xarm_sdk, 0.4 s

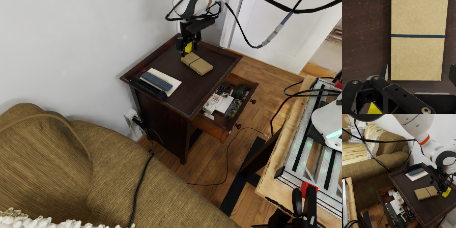R 659 -111 43, -16 4 -99, 22 97 1, 88. Camera 235 540 587, 38 -43 -82, -78 -63 -4
arm.set_servo_cartesian([658.6, -111.4, 43.3, 179.7, -9.8, 167.2])
arm.set_gripper_position(850)

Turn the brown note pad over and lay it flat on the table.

arm.set_servo_cartesian([657.4, -110.5, 31.0, 179.7, -9.8, 167.2])
